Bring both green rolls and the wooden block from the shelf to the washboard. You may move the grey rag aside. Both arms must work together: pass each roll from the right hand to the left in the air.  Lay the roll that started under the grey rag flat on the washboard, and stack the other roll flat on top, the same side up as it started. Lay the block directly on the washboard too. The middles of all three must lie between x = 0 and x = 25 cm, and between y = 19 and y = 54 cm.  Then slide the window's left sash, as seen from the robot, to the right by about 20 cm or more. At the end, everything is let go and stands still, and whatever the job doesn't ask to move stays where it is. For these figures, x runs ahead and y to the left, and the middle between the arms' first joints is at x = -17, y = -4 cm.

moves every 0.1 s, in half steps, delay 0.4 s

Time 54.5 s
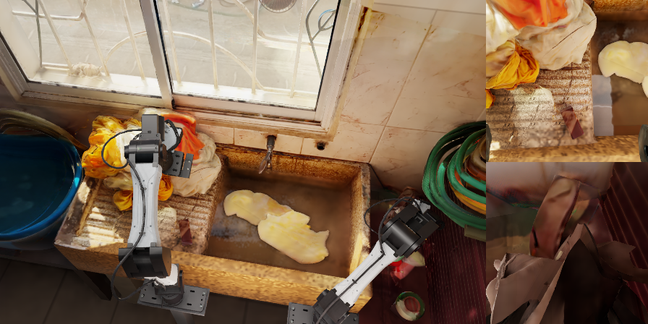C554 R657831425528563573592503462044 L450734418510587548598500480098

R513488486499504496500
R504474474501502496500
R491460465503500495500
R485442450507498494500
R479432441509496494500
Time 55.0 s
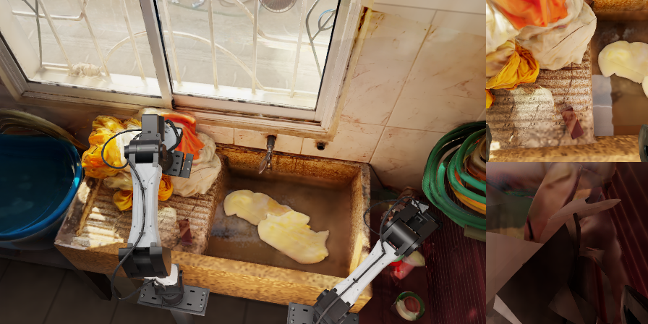C554 R657833426527564572593503462077 L450734418510587548598500480098

R467442428507492494505
R459456418505492495505
R450482401503490497511
R443498391501490498509
R447512390501490498511
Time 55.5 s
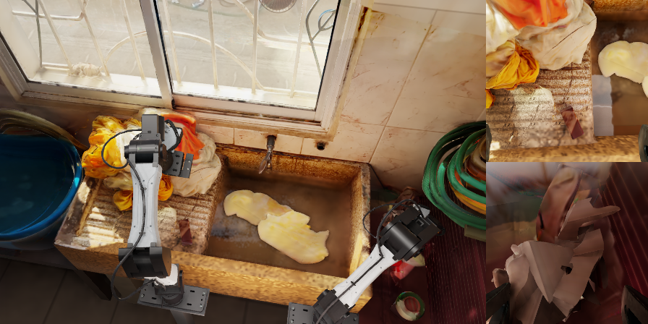C554 R652823415528561574593502463080 L450734418510587548598500480098

R451516397501490496507
R460534413500494498500
R462552425499496502500
R472546447
R475546457498498507500
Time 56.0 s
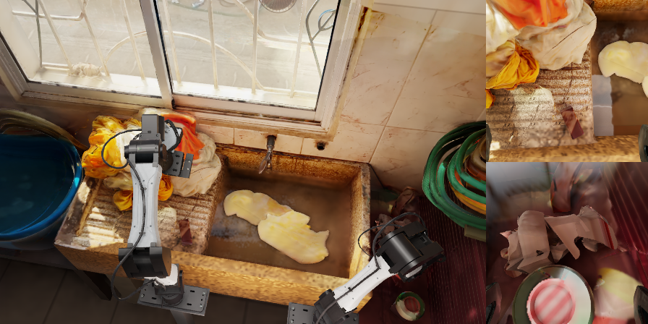C554 R642821392526560575594503466096 L450734418510587548598500480098

R488532486497498503500
R502520508
R501520510
R504520507
R499522504
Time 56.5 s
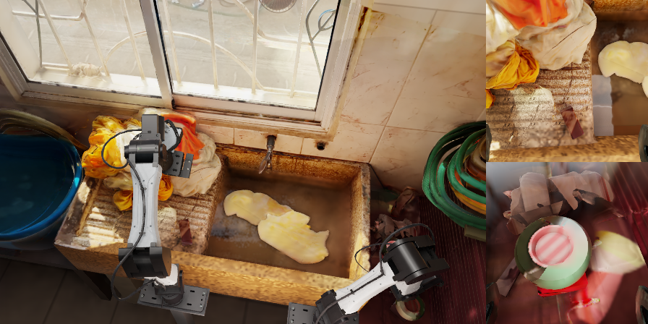C554 R639825382526560576594502466096 L450734418510587548598500480098

R499522502497502505500
R499522502497502505500
R499522502495502505500
R500518502
R504510499
R501508498
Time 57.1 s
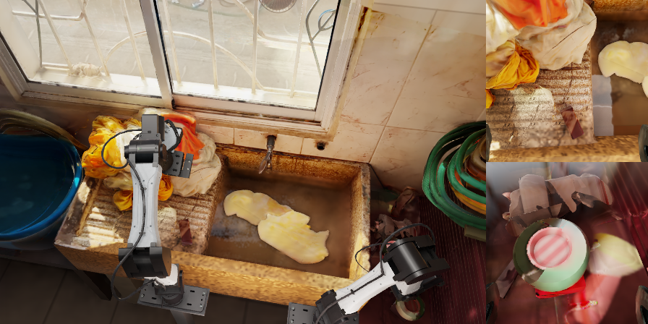C554 R639825383526559576594502466096 L450734418510587548598500480098

R501504498
hold
hold
hold
hold
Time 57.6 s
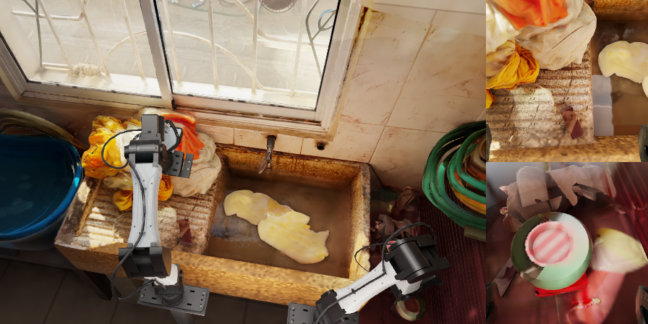C554 R639828383526561575594502466096 L450734418510587548598500480098

R494506508502498501500
R487512516505496503500
R486524528507494502500
R489532538508494500500
R494534543508494500500
R495536545506496500500
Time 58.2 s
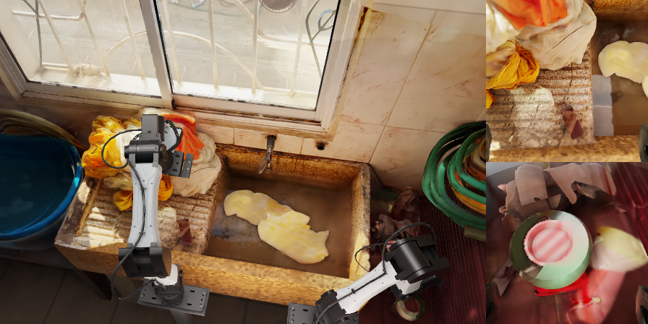C554 R639829384525561575594503466096 L450734418510587548598500480098

R503532545
R509530543
R511522534500500500500
R509514529
R507506519501500498500
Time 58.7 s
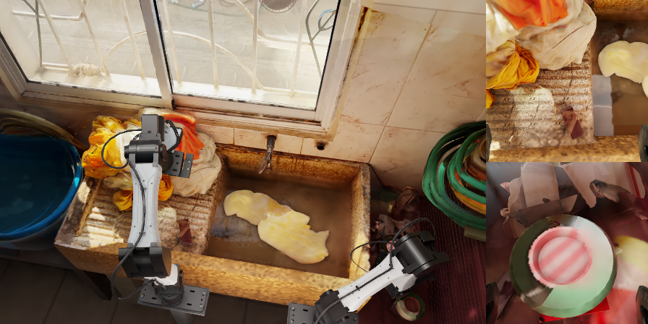C554 R638837392523558578595503470096 L450734418510587548598500480098

R505502511
R503500505
R503498503
hold
hold
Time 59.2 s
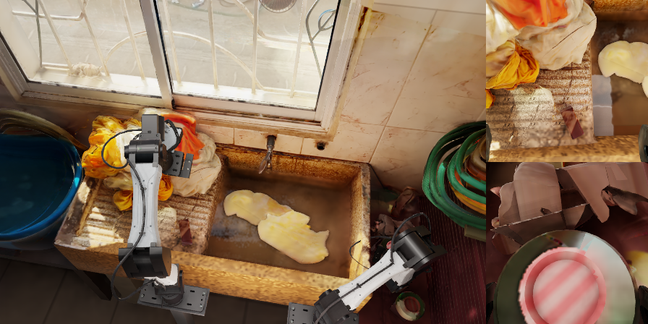C554 R639840398522558579596503471096 L450734418510587548598500480098

hold
R499498502501500498485
R498500500501500498485
R498502499500500500492
R497502497500500500493
R497502497500500500493
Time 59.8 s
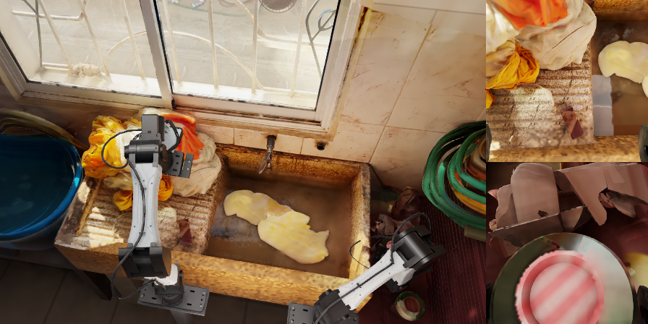C554 R640840398523557579596502470090 L450734418510587548598500480098

R495502497500500500476
R495502497
R495502497
R495502497
R495502497
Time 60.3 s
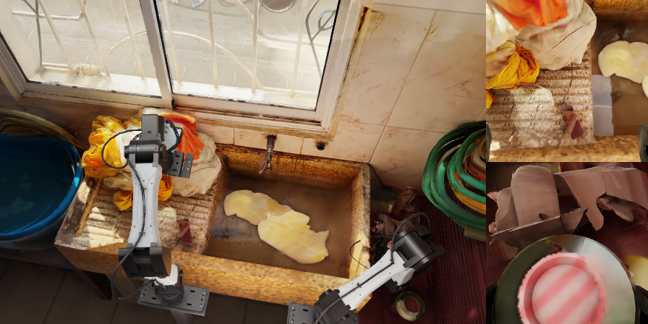C554 R640840398524556579595502470090 L450734418510587548598500480098

R498502499
hold
hold
hold
R505472495501500498490
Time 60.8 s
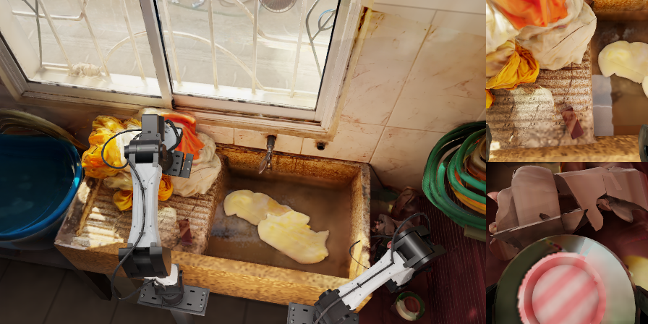C554 R640839398524556579595501470090 L450734418510587548598500480098

R510444489505500495490
R507408488507498494490
R513372493512496489490
R519334495520496482490 L503520505492482500500
R516316492524496482490 L509540510484464500500
R494324493523494486490 L535558518476440496500
R477332500522490488490 L554568526471424493500
R443362510516490490490 L575580528467414492500
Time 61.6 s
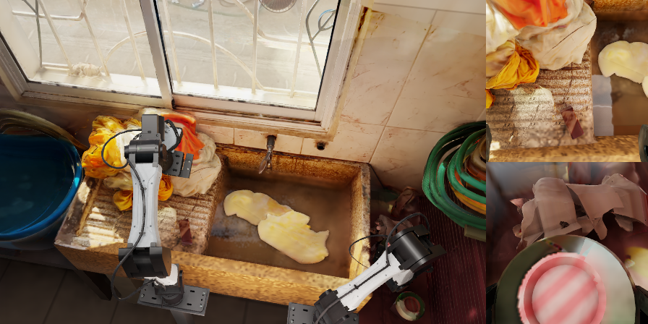C554 R637828395523557579595505469090 L450734418510587548598499481098

R420386516510492491490 L585590528465410490500
R383414534507488496490 L599590525462412489500
R365430546505486497490 L608588520461414485500
R356440549505484497490 L608586510455430485500
R355446545503486497490 L607586500450444480500
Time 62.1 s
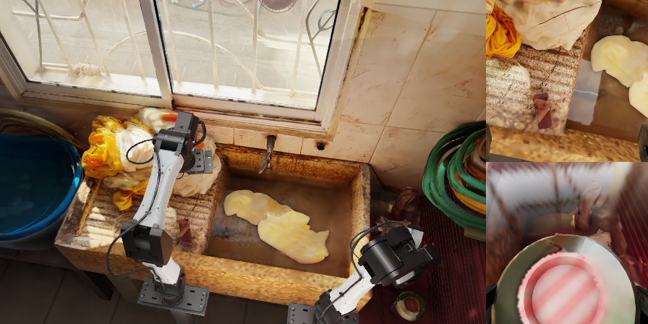C554 R628802393522551583596503473090 L466749422500596528599496515098

R355458539505484497490 L588588488454464481500
R356468532508484498490 L569590478459478484500
R355486522506482499490 L542562477476488486500
R353492521506482499490 L521544476487494491500
R352476533512482499490 L512524483494496493500
